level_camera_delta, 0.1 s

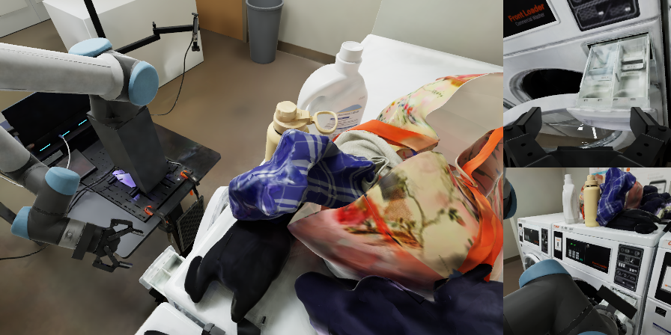R -345 807 364, 82 58 0, -30 42 -86, 85. Camera 954, 0 76 65, 100 0 0

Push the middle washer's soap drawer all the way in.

R490520509489504494500
